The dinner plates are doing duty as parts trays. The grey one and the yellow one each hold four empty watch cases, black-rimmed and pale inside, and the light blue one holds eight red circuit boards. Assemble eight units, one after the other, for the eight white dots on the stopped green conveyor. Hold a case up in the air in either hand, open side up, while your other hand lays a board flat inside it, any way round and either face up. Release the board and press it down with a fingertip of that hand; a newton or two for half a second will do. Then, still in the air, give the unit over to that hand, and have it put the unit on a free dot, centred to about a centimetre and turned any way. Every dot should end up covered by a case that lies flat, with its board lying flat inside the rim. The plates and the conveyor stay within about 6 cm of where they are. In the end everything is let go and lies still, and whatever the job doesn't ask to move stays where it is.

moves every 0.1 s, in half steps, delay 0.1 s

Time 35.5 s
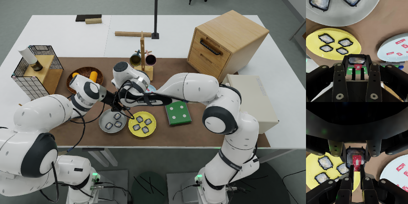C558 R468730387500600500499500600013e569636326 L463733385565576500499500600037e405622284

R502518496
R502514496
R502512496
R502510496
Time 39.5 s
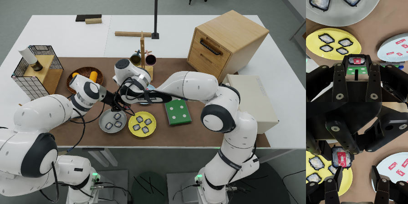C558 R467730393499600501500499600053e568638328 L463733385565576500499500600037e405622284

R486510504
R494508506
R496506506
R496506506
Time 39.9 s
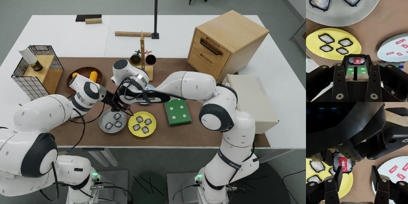C558 R466731393500600501499499600053e567639330 L463733385565576500499500600037e405622284

R496506504
R496508502
R498510500
R500512498
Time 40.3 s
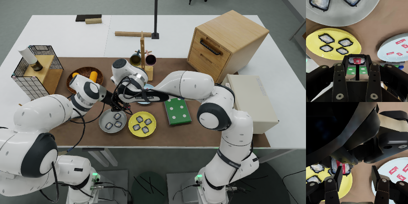C558 R465732393501600499499501600053e566641331 L463733385565576500499500600037e405622284

R502512498
R502512498
R502514500
R502514500
R502514500
R498514500
R492514500
R492514500
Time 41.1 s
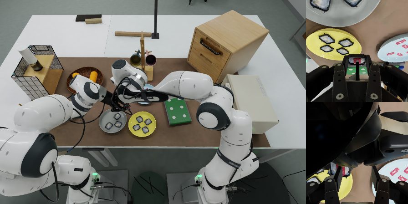C558 R465733393501600499499501600053e566642332 L463733385565576500499501600037e405622284

R494512500 L502496504
R494512500 L502496504
R494512500 L502496504
R494512500 L502496504
R494512500 L502496504
R496512500 L502496504
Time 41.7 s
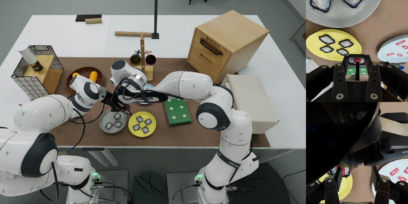C558 R465733393501600499500501600053e565642332 L463733385564577500499501600037e405622284

R496512500 L504496504
R496510500 L504494504
R496510500 L504494504
R496510500 L504494504
R496510500 L504494504
R496510500 L504494502
R496512500 L504496502
R496512498 L502496502
R496512498 L502496502
R498488498 L502496500
R502464496 L502496500
R506456492
R512454486 L500504494
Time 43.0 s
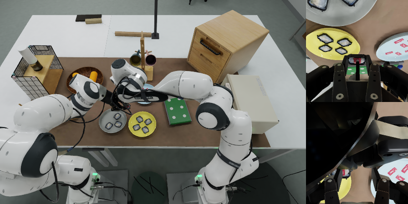C558 R465732395501600500500500600053e565642332 L463732386565576501499499600037e405622284

R523462465 L496510490
R532470447 L494516490
R534474449 L492518490
R534486449 L492518490
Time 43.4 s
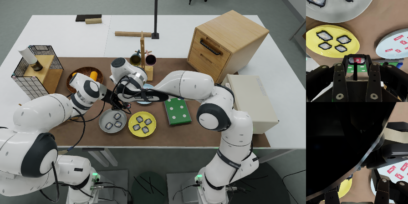C558 R465729392501600500501500600053e566640330 L464731387565576500500500600037e405622284

R529496453 L492516492
R525498461 L494510496
R521496469 L496506502
R517488477 L496502504
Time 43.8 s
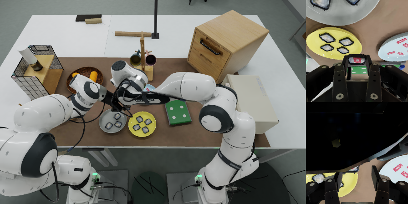C558 R467731389502600500500500600053e567638328 L463733385565576499500501600037e405622284

R515484480 L498500506
R515482482500500506500 L498500506
R513482482500500506500 L498500504
R514484484
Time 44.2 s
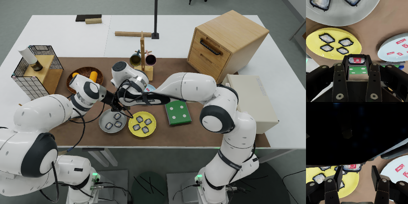C558 R467731388501600499500501600053e568638327 L463733385565576500499501600037e405622284

R514498488
R508512492
R504516496
R498520498
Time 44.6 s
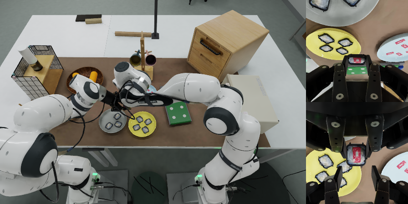C558 R469730386500600500501500600053e570635325 L463733386565576500499500600037e405622284

R496522502
R494522504
R492518506
R492518506
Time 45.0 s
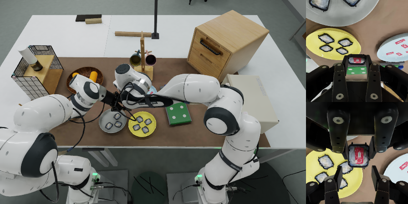C558 R470732385500600500500500600053e570635325 L463733386565576500499500600037e405622284

R490520508
R490518510
R490516510
R490514512
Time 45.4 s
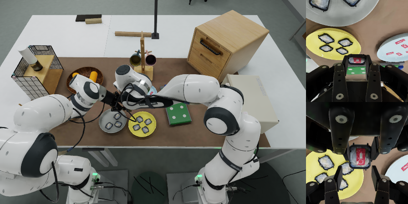C558 R470733385500600500500500600053e570635325 L463733386565576500499500600037e405622284

R490512512
R490512512
R490512512
R490512512
R490508512
R490502510
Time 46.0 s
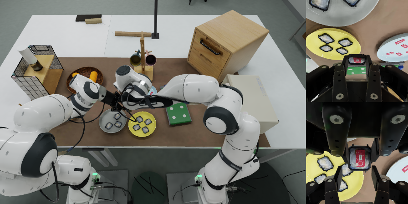C558 R470735385500600499500501600053e570636326 L463733386565576500499500600037e405622284

R492498506
R494496502
R498496500
hold
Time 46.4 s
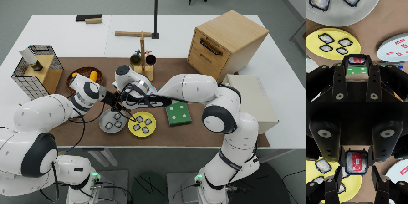C558 R468735386499600500500500600053e569637327 L463733386565576500499500600037e405622284

R506498498
R506500498
R506500498
R506500498
R504498498
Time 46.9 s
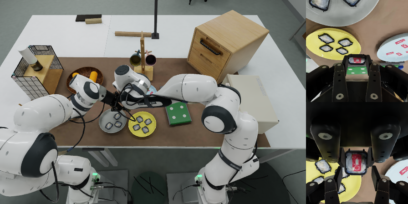C558 R468735387499600500499500600053e569637327 L463733386565576500499500600037e405622284

hold
hold
hold
hold
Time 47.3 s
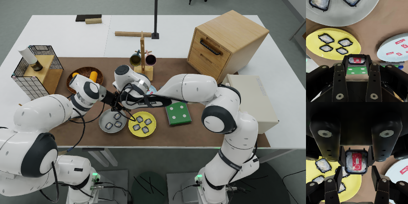C558 R468735386500600500500500600053e569637327 L463733386565576500499500600037e405622284

R502500498500500500460
R502500498500500500460
R502500498500500500460
R502500500500500500463
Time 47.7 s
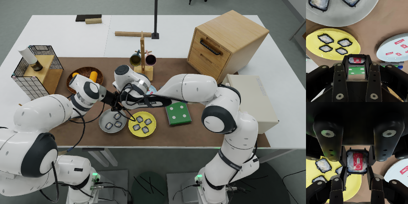C558 R468735386500600500499500600037e569637327 L463733386565576501499500600037e405622284

R502500500500500500463
R502500500500500500463
hold
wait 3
L502500498500500500514
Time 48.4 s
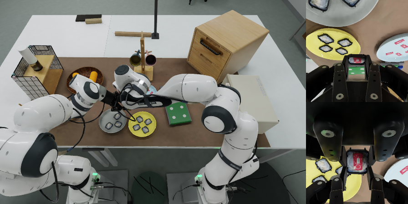C558 R468735386500600500499500600037e569637327 L463733386565576501499500600037e405622284

L502500498500500500511
L502500498500500500511
L502500498500500500507
R518500499 L488496500
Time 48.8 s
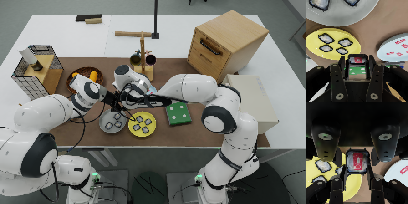C558 R468735386500600500500500600037e569637327 L463733385565576500500500600048e405622284

R536500499 L478492501
R564500494 L468492501500502500500
R584498489500498502490 L460490499500504500500
R581498482 L460492497500506502500
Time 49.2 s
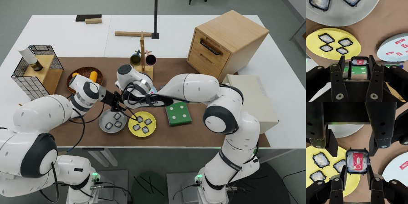C558 R474735388502600499499501600037e571635325 L462732385565576500499500600049e405622284

R585498479502496504490 L472500495500516502500
R587500475502494504490 L488506494500524502500
R593502473502494504490 L500510494500530502500
R567500478502494504490 L502510504500524502500
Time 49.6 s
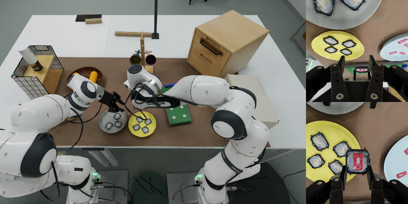C558 R488735386502600498497502600037e577630317 L460732383565576495508500600049e405622284

R569502478504494504490 L506512510500526502500
R571502478504494506490 L510516512500528502500
R583504477504494506490 L516518510498534502500
R565502482504496504490 L512516512498526502500
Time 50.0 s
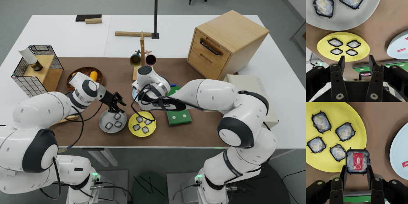C558 R499736384501600497494503600037e580626309 L462733382564576488520499598049e405622288

R571502484506496504490 L514516514498528502500
R575504484506496504490 L514518514498530502500
R587506485504494504490 L518518513498534502500
R566504490506496504490 L512516514498526502500
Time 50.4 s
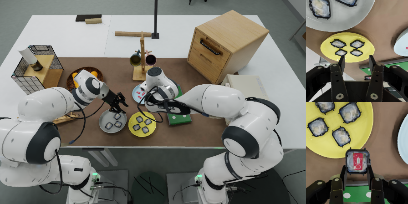C558 R511737382502600497492503600037e582624300 L465735381562576480532499595049e406622294

R568504490506496504490 L514518514498526502500
R570508488506494504490 L514518512498530502500
R582510487504494504490 L516520510498534502500
R562508490504496504490 L510516514498526502500
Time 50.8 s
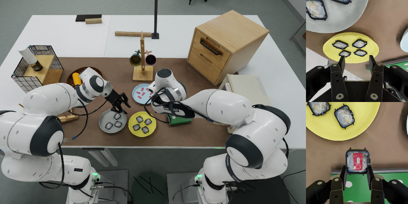C558 R521738381502600497490503599037e583622293 L467737381559576474542499591049e406622299

R564510490506496504490 L511518516498528502500
R568514488506494504490 L512520514498530502500
R580518486506494504490 L514520512500534502500
R560514490506496504490 L510518514498526502500
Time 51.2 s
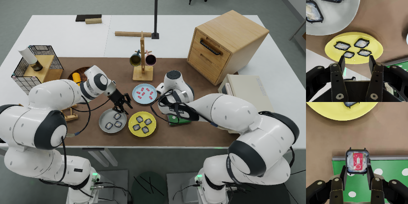C558 R532740380502600497487503599037e584622287 L470738380555576466553499585049e407623304

R558522492506496504490 L512520514498528502500
R552528492506496504490 L510522514498530502500
R552532494504498504490 L510522514498532502500
R538526495 L507518516498526502500
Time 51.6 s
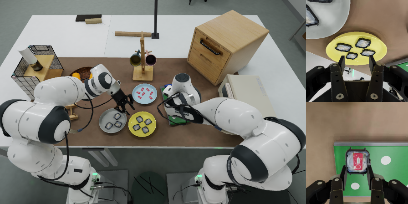C558 R543744378502600498485503599037e586622283 L473741379550576459565499576049e409625310

R522528499504500504490 L509522516498528502500
R506530502504498504490 L507522516498530502500
R498532502504498504490 L508524514498532502500
R496528504 L506520516498526502500
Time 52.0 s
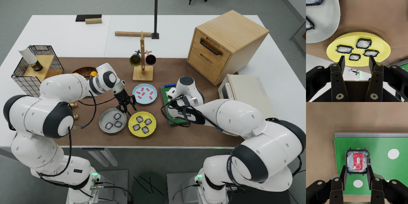C558 R547747377502600498485502599037e586622283 L475743379544577453574499567049e410627315

R492526506 L503522518498522502500
R492524508 L501522518498520502500
R490524508 L502522516500518502500
R490522508 L502520516500516502500
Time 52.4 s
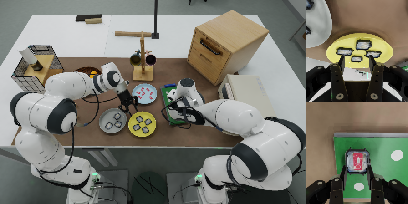C558 R547750377501600498485502599037e586622284 L476745379540577449580499561049e411628319

R492522508 L500522514498512502500
R492522508 L498522516498510502500
R492520508 L494520516498508502500
R492516508 L491516518500506502500
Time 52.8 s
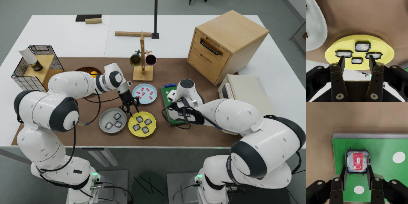C558 R547752377500600498485502599037e586622285 L477747379538576448582499558049e412629322

R492512508 L491510518
R492510510 L491508518
R494508510 L491508518
R494508506 L492508516
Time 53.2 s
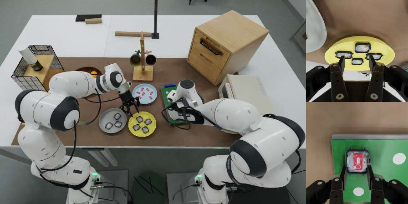C558 R546752377500600499485501599037e586622287 L477748379538576448582499557049e412630323

R496506504 L494508514
R498504502 L496506510
L496504506
L496500504
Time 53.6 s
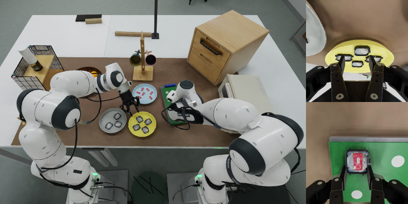C558 R546754378500600499484501599037e586622288 L477749381536577447583499556049e412630324

L496498500
L496496498
L498496498
L498496498
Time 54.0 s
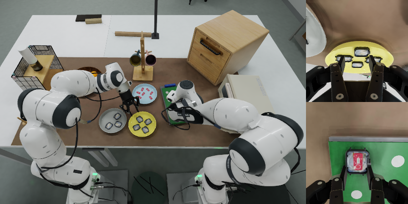C558 R546754378500600499484501599037e586622288 L477749381536577447583500556049e412631325

hold
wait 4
R500498500502502500514
R500498500502502500509
R500498500500502500509
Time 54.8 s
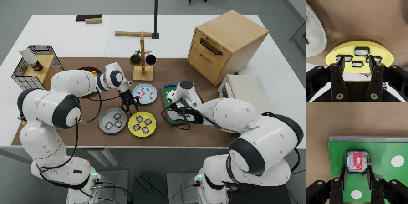C558 R546753378500600499484501599043e586622288 L476749381536577447583500556049e412631325

hold
R500486498 L512504490
R500472498 L522510485
R486452514502492500500 L533516479
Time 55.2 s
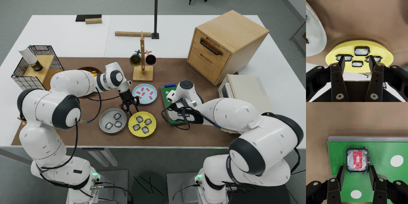C558 R546753378500600500484500599046e586622287 L477748381536577447583500556049e412631325

R471434525502482500500 L541524475
R453440543502472502500 L537528479
R438454552500466502500 L532530487
R430470560500462502500 L528530493500492500500
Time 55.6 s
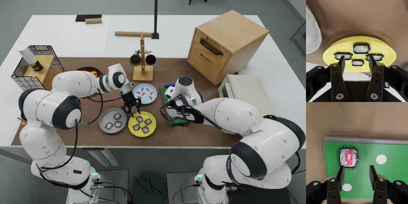C558 R542745383499600504478496597046e586622286 L480749378534577446585500553049e413631324

R443490546496470502500 L524528499500492500500
R440504550494470502500 L522524501500492500500
R436510556494466502500 L522520501500492500500
R426512566496462502500 L522518503500492500500
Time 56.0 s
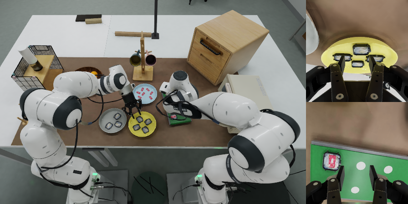C558 R535741391499600507464493593046e585622292 L480751377534577446585500553049e414631325

R436512554496470502500 L522516503500492500500
R434516558496470502500 L518514501500494500500
R430518564498466502500 L510510500
R424518572500462502500 L504506500
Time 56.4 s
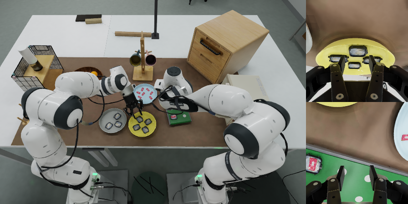C558 R527742398498600508451492587046e585623302 L483753377536577447583500555049e414631325

R436518558498470502500
R434524560498470502500
R430528566500468502500
R424528572500464502500
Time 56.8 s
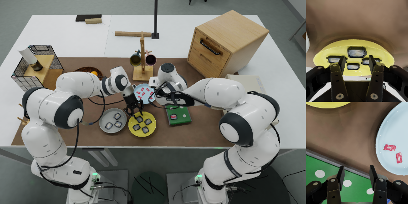C558 R519742407497599510439490579046e583626312 L483753377536577447583500556049e414632326

R434528560500470502500
R438530556500472502500 L498502500
R446530552500474500500 L498506500
R448528548500476500500 L498510500
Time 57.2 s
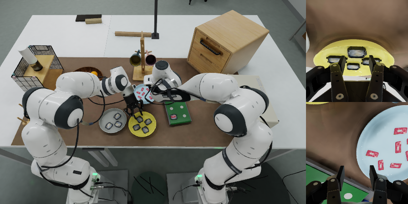C558 R510744414495599512429488569046e582630321 L483753377536577447583500556049e414632326

R453528545498478500500 L498512500
R465526533498482500500 L500512500
R473526529496486500500 L500512500
R477524523496488500500 L500512500
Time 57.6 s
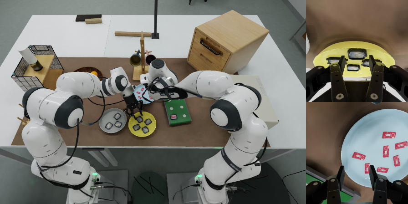C558 R505746420494599513423487563046e580634327 L483754377536577447583500556049e414632326

R479522521496488498500 L500512500
R479524519498488498500 L500512500
R483522517496490498500 L500512500
R486526516496492498500 L502512500
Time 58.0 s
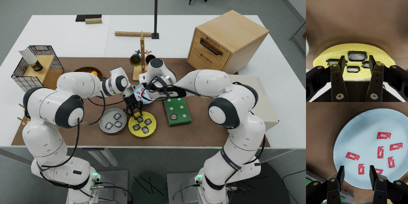C558 R502747422493599514421486560046e580636330 L483755377536577447582500557049e415632327

R486528516496494498500 L502514500
R490528514496494498500 L502512500
R492524510496496498500 L502510498
R496522508496496496500 L502506498
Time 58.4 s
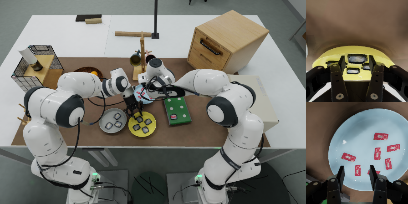C558 R501748423492599514421486559046e579637332 L483757377536577447582501557049e415633327

R496518506496496496500 L502504498
R498518506496496496500 L502504498
R500518504496498496500 L502504498
R500516504 L502504500
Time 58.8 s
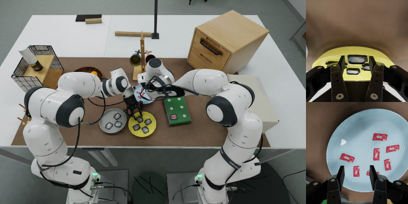C558 R500748424493599513420486559046e579638333 L483757377536577447582501557049e415633328

R500512504
R500506502
hold
hold
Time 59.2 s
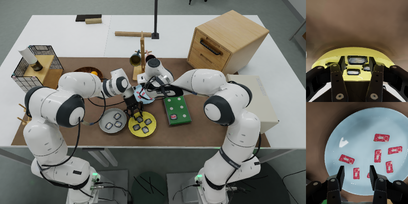C558 R500751424494599512420488558046e578639334 L483757377536577447583500556049e415633328

R502496498
R502498498
R502498498
R502498498
R502498498
R502498496
R502498496
R502498496
R506498510494500498486 L500498500500500500460
R509498522488500496486 L500498500500500500460
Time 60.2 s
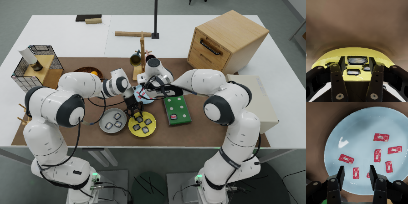C558 R500750425494599512419488558046e578640335 L483758377536577447583500556048e415633328

R509506530482500493487 L500498500500500500460
R505518536478500493500 L500498500500500500463
R495534528480502497500 L500488500500500500463
R489544518484502500500 L500476500500500500463
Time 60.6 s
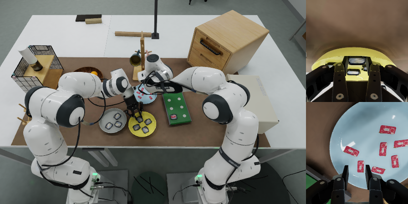C558 R504750427500600505419497559032e577642337 L483757377536577447583500556037e415633328

R484544507488500502500 L498458502500490500490
R486536502492500504500 L496444500498480500490
R486522502 L486434498498466502490
R490512504 L476432493498456502490
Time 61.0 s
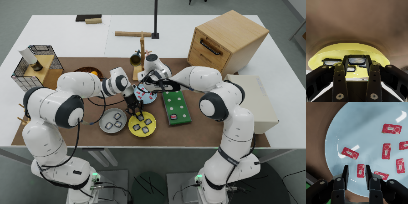C558 R504755428501600500419501559032e576646342 L485754379540576449580498560037e414632326

R490506506 L464434489498450504490
R490506506 L456440489498448504490
R490506506 L450448490500446506490
R490506504 L448454492500444506490
